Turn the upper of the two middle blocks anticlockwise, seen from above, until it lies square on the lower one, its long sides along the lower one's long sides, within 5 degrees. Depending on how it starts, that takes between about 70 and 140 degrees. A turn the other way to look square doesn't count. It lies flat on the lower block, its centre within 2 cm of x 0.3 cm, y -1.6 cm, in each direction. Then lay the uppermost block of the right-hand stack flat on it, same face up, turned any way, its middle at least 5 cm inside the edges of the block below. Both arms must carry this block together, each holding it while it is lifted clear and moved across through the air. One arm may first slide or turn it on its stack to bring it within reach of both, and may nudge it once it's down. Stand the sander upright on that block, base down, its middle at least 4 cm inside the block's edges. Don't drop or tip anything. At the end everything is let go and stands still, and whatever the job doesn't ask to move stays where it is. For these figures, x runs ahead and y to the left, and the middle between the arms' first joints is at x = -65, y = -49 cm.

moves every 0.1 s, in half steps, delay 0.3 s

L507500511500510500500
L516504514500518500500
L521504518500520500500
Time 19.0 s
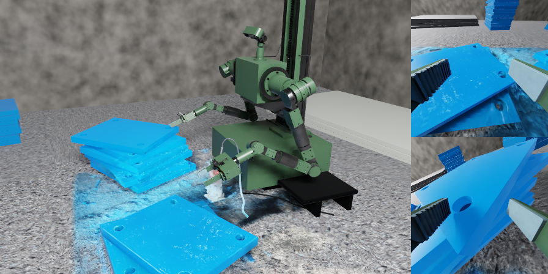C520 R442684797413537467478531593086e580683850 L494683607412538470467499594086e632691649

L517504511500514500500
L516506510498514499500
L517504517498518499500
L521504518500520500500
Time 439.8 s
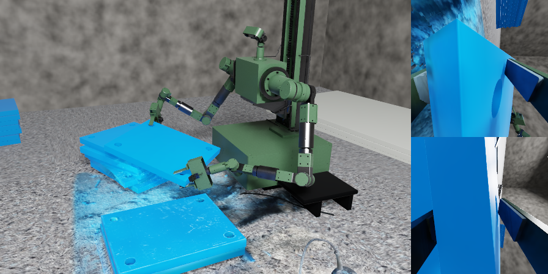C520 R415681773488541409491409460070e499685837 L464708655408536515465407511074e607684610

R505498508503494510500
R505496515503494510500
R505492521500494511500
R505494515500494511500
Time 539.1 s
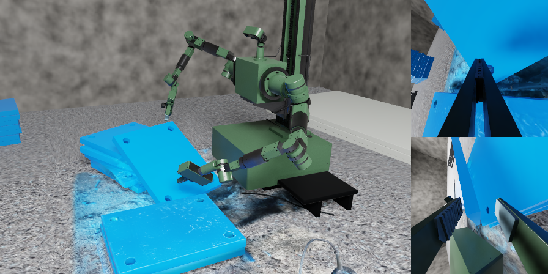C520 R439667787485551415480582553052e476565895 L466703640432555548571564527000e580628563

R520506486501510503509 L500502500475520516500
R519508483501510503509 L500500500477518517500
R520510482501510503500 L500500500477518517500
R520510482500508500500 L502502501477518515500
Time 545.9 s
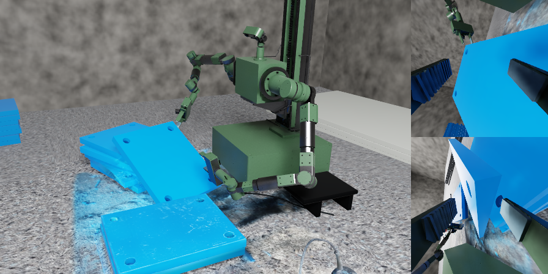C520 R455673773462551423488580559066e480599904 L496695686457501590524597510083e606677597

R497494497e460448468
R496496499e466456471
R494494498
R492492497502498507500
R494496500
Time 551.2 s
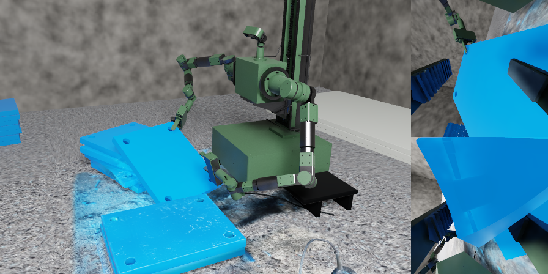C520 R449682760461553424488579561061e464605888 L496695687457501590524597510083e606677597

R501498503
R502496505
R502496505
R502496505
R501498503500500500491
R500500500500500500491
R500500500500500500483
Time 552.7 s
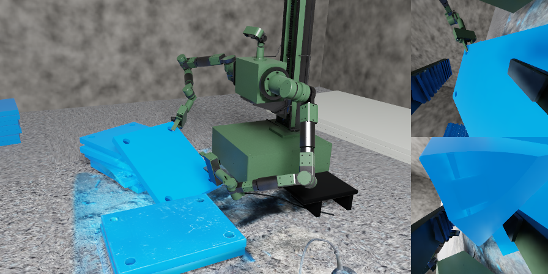C520 R449682761462553425489578561054e465604889 L496695687457501590524597510083e606677597

hold
R501498498
hold
R501498498
R503496499
R503494497502500501490
R502492494504502501490
R502490494
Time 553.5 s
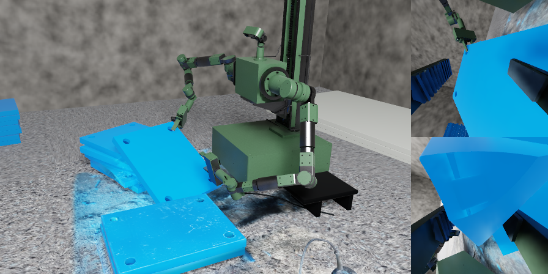C520 R449682761462554425489578561054e464604889 L496695687457501590524597510083e606677597

R502490494
R501490496504500501490
R501490496
R502490494503500503490
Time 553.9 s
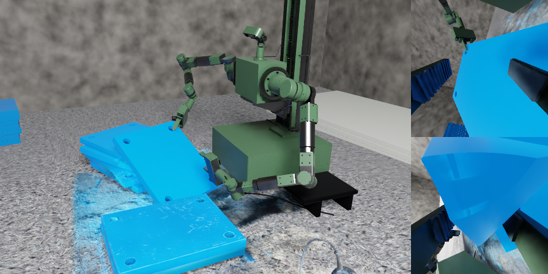C520 R450681760461555426490577563054e463603887 L496695687457501590524597510083e606677597

R500492494
R500490494
R498490495
R498490495
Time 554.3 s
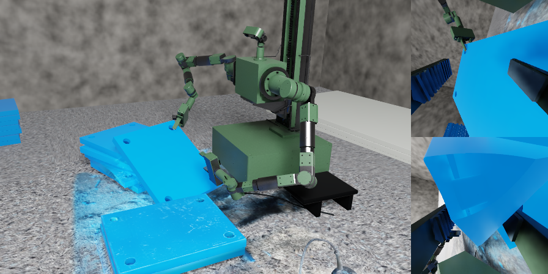C520 R451680760461557428492576564054e462601886 L496695687457501590524597510083e606677597

R496490494
R496490494
R493490495503498503490
R489488494504498501490
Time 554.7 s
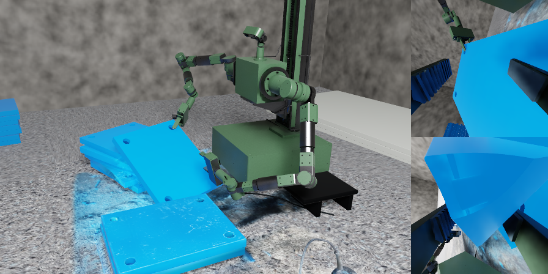C520 R451679759460557428492576565054e461601885 L496695687457501590524597510083e606677597

R488488493
R489488494502498501490
R489488494
R489488494502498501490
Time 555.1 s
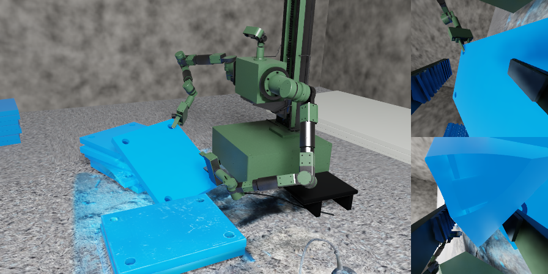C520 R450677759461558429493575566054e460598884 L496695687457501590524597510083e606677597

R489488494
R488488493502498501490
R489488494
R488488493502498501490
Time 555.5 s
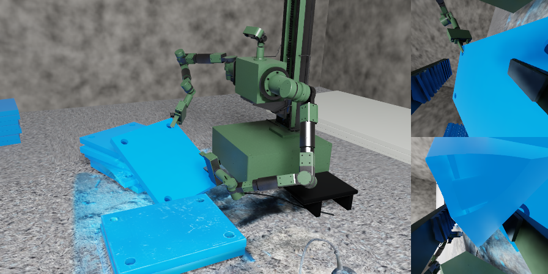C520 R448675758462560429493574566054e459594883 L496695687457501590524597510083e606677597

R489488494
R488488493502498501490
R490488492
R488486491502498501490
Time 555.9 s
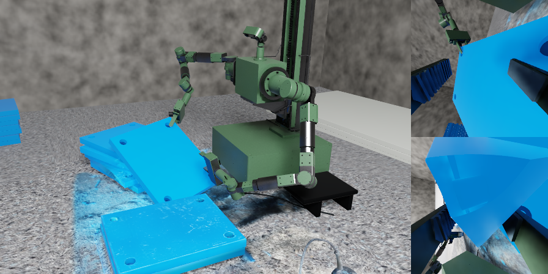C520 R446674757463561430494574567054e459591881 L496695687457501590524597510083e606677597

R488488493503498499490
R488488493
R491490495502498501490
R491492495
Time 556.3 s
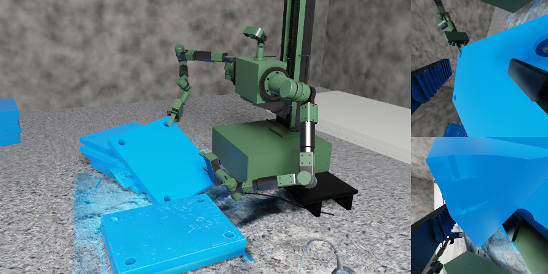C520 R444672756465563430495573568054e458587880 L496695687457501590524597510083e606677597

R491492495
R493492495502498501490
R495494496
R495494496
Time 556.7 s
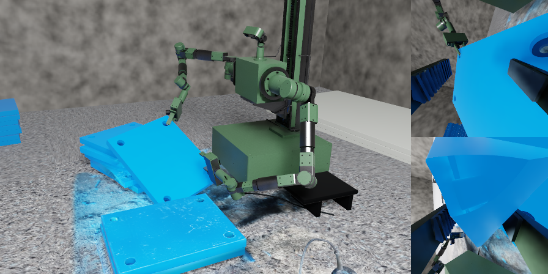C520 R443671755466564431495572569054e457584878 L496695687457501590524597510083e606677597

R497496497
R499496497
R498496499
R498496499
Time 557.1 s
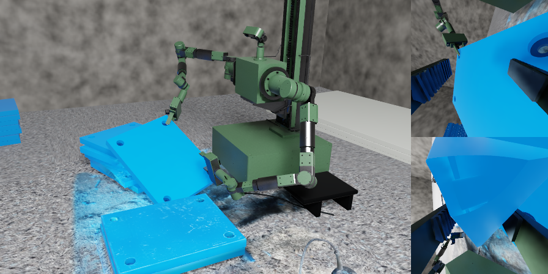C520 R443670755466564431496572569054e457582877 L496695687457501590524597510083e606677597

R497496497
R497498497
R498498499
R498496499
R497496497
R497498497
hold
R498496499
R499496497
R497496497
R496496499
R494496498
R493496495
R493494495500496500490
R491492495
R489490494
R488490493502496501490
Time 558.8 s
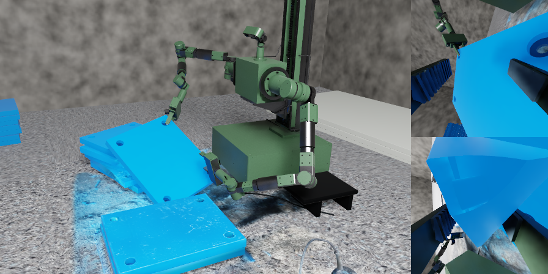C520 R442670755467565431496572569053e457581877 L496695687457501590524597510083e606677597

R486490493
R484488492
R486490493502496501490
R484490492
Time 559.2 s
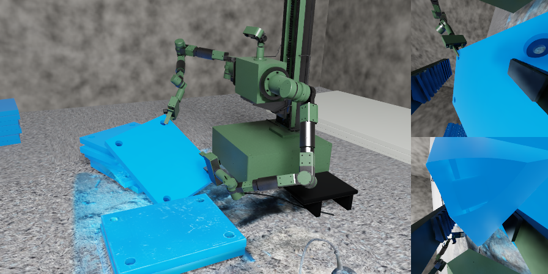C520 R439669754469566431496571570053e457577875 L496695687457501590524597510083e606677597

R484488492502496501490
R484490492
R484490492502496501490
R484490492502496501490e500460472
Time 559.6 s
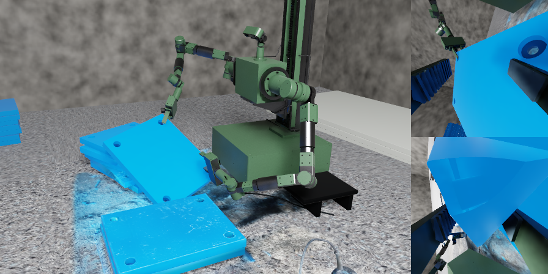C520 R437668753470567432496571571053e456572872 L496695687457501590524597510083e606677597

R484490490502496501490
R484490490502496501490
R484490492503496499490
R484490492
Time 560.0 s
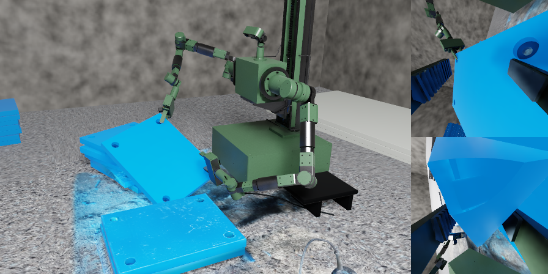C520 R434666752472568432495570572053e456564866 L496695687457501590524597510083e606677597

R484490492500496500490e504464467
R486490493
R489492494
R490494492502496501490e502474471
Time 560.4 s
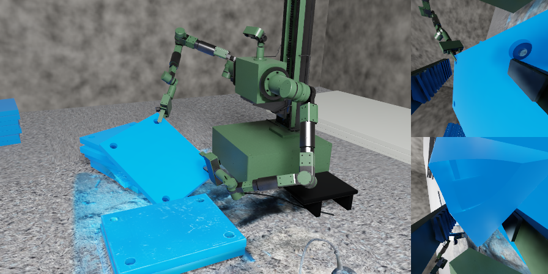C520 R431665751475569432495569572053e456557860 L496695687457501590524597510083e606677597

R488492493e504466461
R490492492
R492494493500496500490
R489494494e505474468
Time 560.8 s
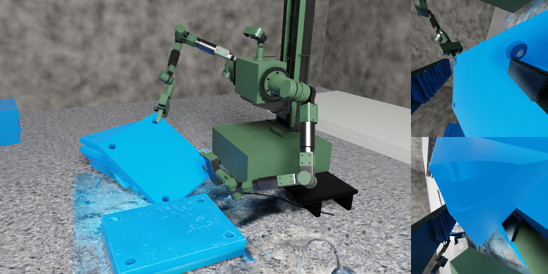C520 R429665750476570433495569573053e457551855 L496695687457501590524597510083e606677597

R489492494
R491494495
R491494495502498501490e505478470
R489494494e507474464
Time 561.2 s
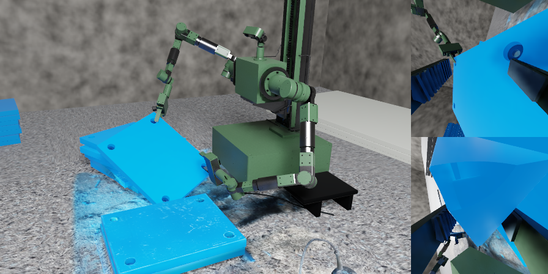C520 R427664750477570432495568573052e457547849 L496695687457501590524597510083e606677597

R490494492
R493494495
R493494495500498500490
R500500500500500500490
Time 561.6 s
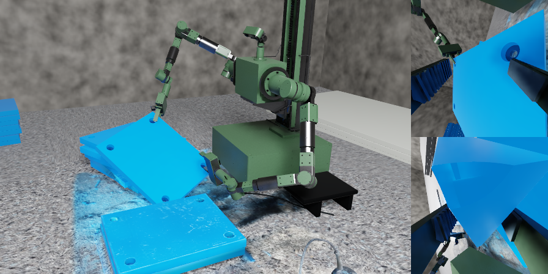C520 R425663749478571433494568573053e458544845 L496695687457501590524597510083e606677597

R500500500500500500490
R507484488
R519464471488498498483
R520448456484498498483
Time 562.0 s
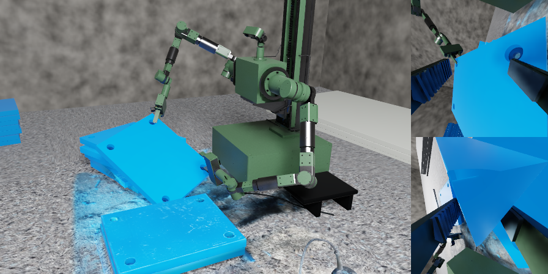C520 R425669754477574437494563577057e457544843 L496695687457501590524597510083e606677597

R518434439477496498491
R524430434477494500491
R534428430473494499491
R545424429471494498490
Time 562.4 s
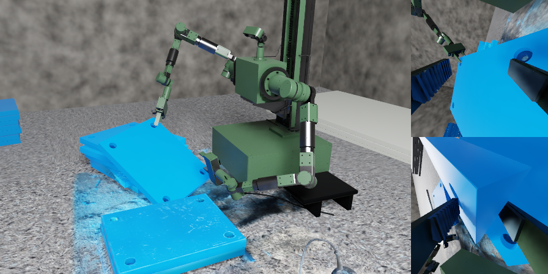C520 R426672756477577440495560580058e457546844 L496695687457501590524597510083e606677597

R552438438472498496490
R556434440474498497490
R560440441470500495490
R565430439470502495483
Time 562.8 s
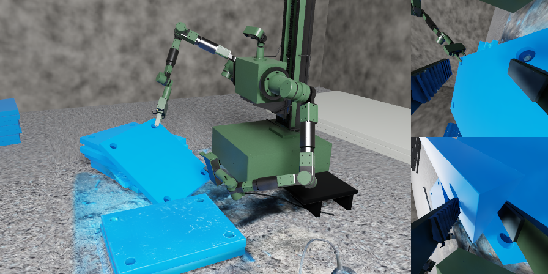C520 R426673757478578441492559581057e457546844 L496695687457501590524597510083e606677597

R573440440468506495491
R539462470482502496483e500546575
R507478475495498502483
R507480475496496501483
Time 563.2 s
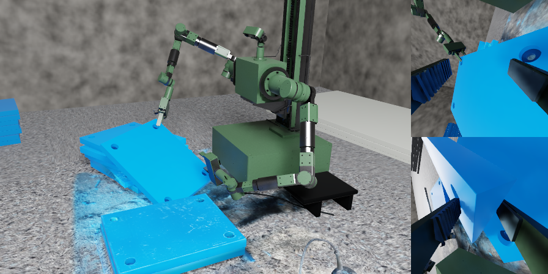C520 R433670757477574436497565576052e457550851 L496695687457501590524597510083e606677597

R508484479496496499491e501488485
R509486480496496499491
R509488482496496501491
R507486481496496501490
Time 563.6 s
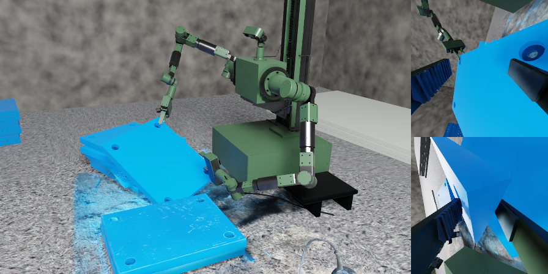C520 R432669756476573437497565576049e457555860 L496695687457501590524597510083e606677597

R507488481
R509488482494496500490
R508488484494496500490
R508488484494496500490e500494494
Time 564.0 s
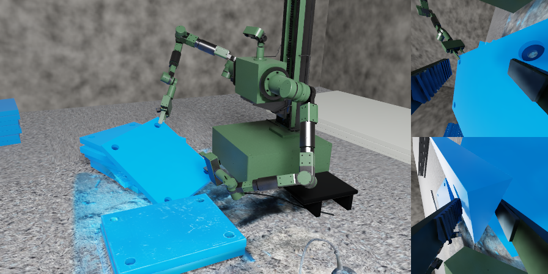C520 R432669756475574437497564577050e457554859 L496695687457501590524597510083e606677597

R509488482494496500490
R511488481494496498490
R511488483494496498490
R511486483494496498490
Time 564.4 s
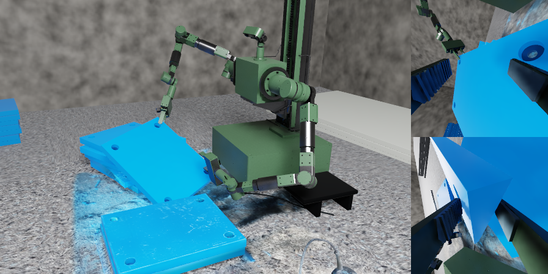C520 R432669756475573437496564577050e457554859 L496695687457501590524597510083e606677597

R511488483494496498490
R511488483494496500490
R511488483494496500490
R510490484494496498490
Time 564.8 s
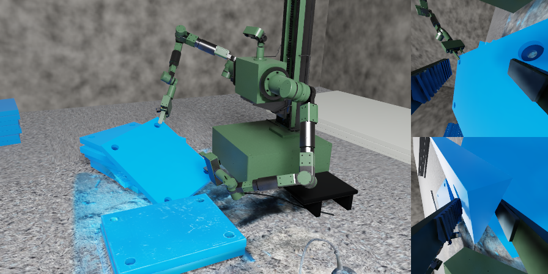C520 R432669756475574437496564577050e457553858 L496695687457501590524597510083e606677597

R508488484494496498490
R511488483494496498490
R511488483494496498490
R508488484494496500490
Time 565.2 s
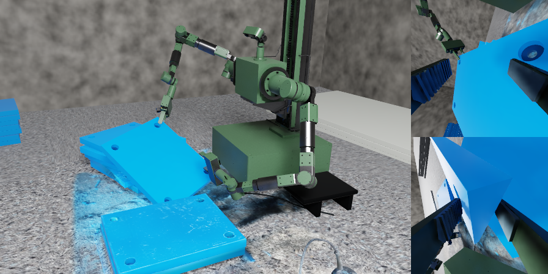C520 R432669756475574437496564577050e457554859 L496695687457501590524597510083e606677597

R511488483494494500490
R510490484494496498490
R511488483494496498490
R510488484494496498490
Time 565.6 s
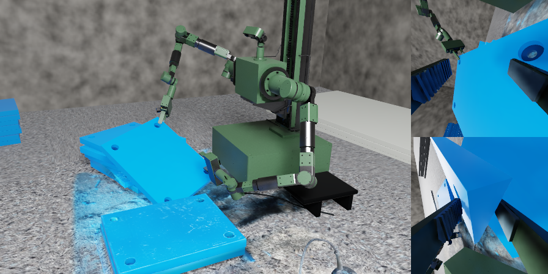C520 R432669756475573437496564577050e457554859 L496695687457501590524597510083e606677597

R511488483494496500490
R511488483494496500490
R508490484494496498490
R510490484494496498490
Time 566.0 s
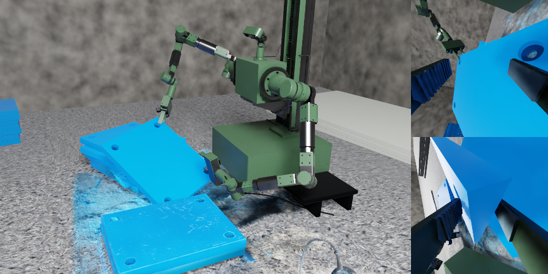C520 R432669756475573437496564576050e457553858 L496695687457501590524597510083e606677597

R511488483494496498490
R508490484494496498490
R511488483494496500490
R511488483494496500490
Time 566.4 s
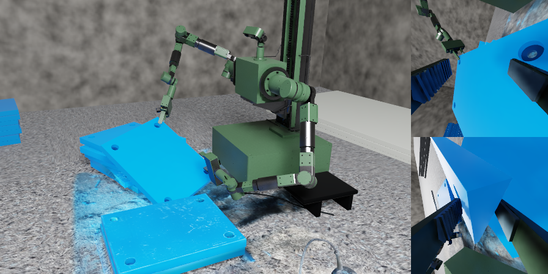C520 R432669756475573437496564576050e457554859 L496695687457501590524597510083e606677597

R510490484494496498490
R511488483494494498490
R511488483494496498490
R509488482494496500490
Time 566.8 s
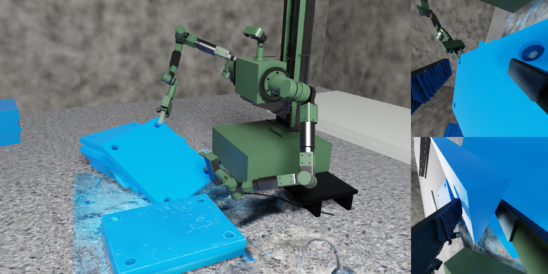C520 R432669756475573437496564576050e457554859 L496695687457501590524597510083e606677597

R508488484496496501490
R510488484496496499490
R510488484494496498490
R510490484494494500490
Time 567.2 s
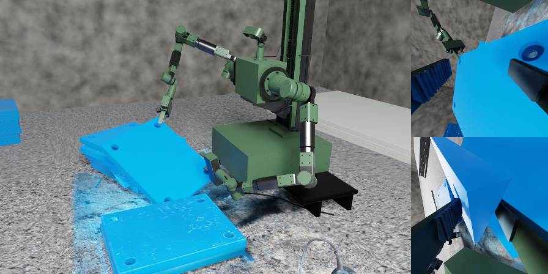C520 R432669756475573437496564576050e457554859 L496695687457501590524597510083e606677597

R508490484494496500490
R508488484494496500490
R510488484496496499490
R510488484496496499490
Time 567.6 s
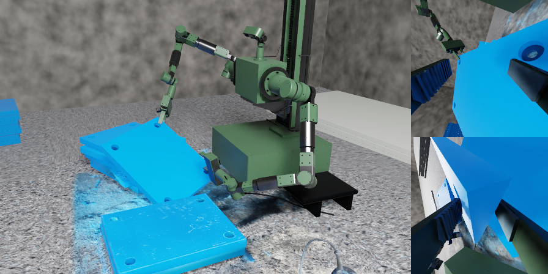C520 R432669756475573437496564576049e457553859 L496695687457501590524597510083e606677597

R508490484494496500490
R508490484494496500490
R510490484496496499490
R510488484496496499490
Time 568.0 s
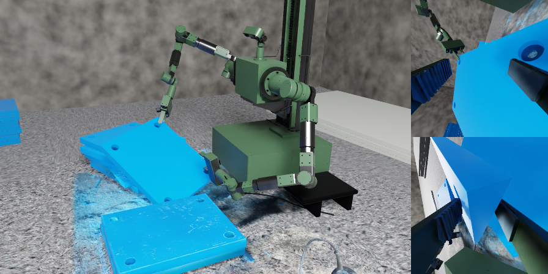C520 R432669756475573437496564576049e457553858 L496695687457501590524597510083e606677597

R508488484494496500490
R508490484494496500490
R510490484494496498490
R508490484496496499490
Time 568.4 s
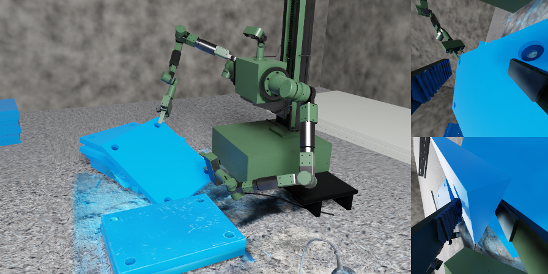C520 R432669756475574437496564577049e457553858 L496695687457501590524597510083e606677597

R508488484494496498490
R510488484494496500490
R511488483494496500490
R507490486496496499490
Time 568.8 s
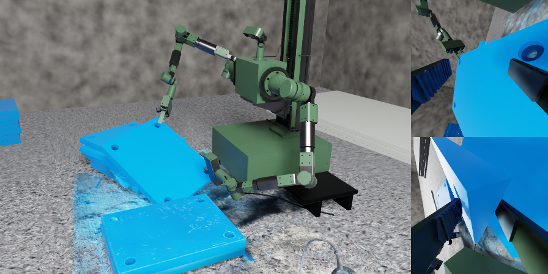C520 R432669756475574437496564576049e457554859 L496695687457501590524597510083e606677597

R508490484496496499490
R510490484496496501490e500502500
R509490486496496501490
R507490486494496498490
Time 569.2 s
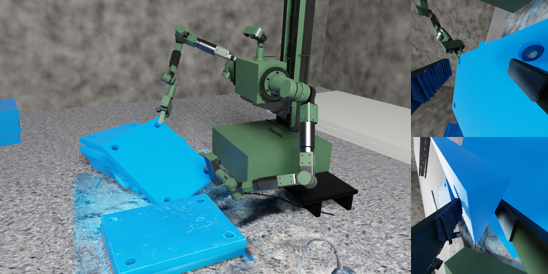C520 R432668756475574437497564576049e457553859 L496695687457501590524597510083e606677597

R508490484494496498490
R510490484494496498490
R509490486496496499490
R510488484494496500490
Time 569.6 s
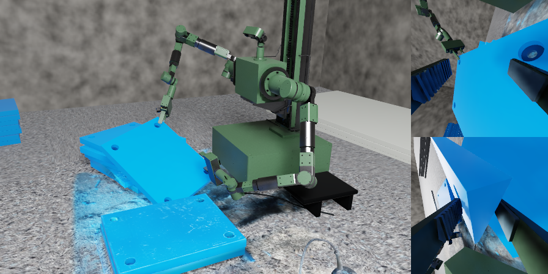C520 R432669756475573437496564576049e457553858 L496695687457501590524597510083e606677597

R508490484494496500490e499508508
R507490486
R510490484496496499490
R510490484496496499490
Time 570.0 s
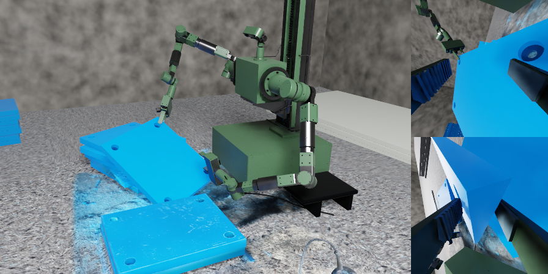C520 R432668756475573437496565576049e457553858 L496695687457501590524597510083e606677597

R508490484496496499490
R508490484494496500490
R510490484494496500490e499508508
R521474459490492498490e499508504
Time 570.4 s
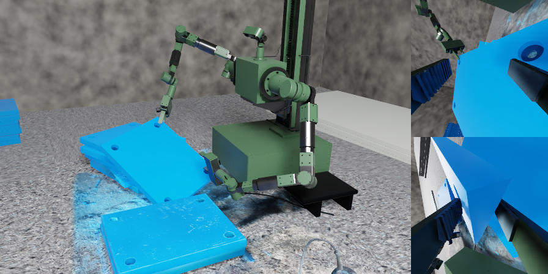C520 R432668756475573437496564576049e457553858 L496695687457501590524597510083e606677597

R525458449484490498490
R528432423475486499490e505498508
R516466463487492500490
R527438427477486498490e501504509
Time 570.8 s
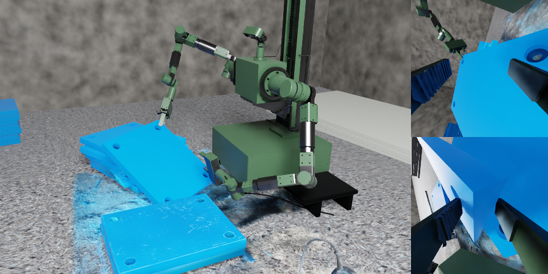C520 R432673760475576440498561579049e457554858 L496695687457501590524597510083e606677597

R517466459487492500490
R516474463486494497490
R521476465484490496490e500492489
R522474463484490496490e500490487
